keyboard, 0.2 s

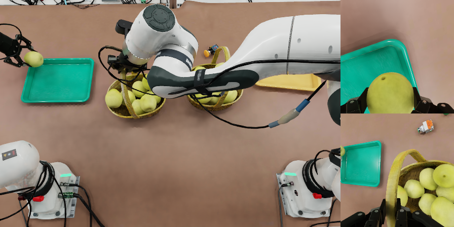R -180 660 415, -44 88 18, 90 44 6, 20. L -670 845 599, 41 91 3, 28 -16 95, 70. Camera 938, -1 94 35, 100 1 0

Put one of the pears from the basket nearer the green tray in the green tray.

R> x20 L> a2 f3 w1 x40
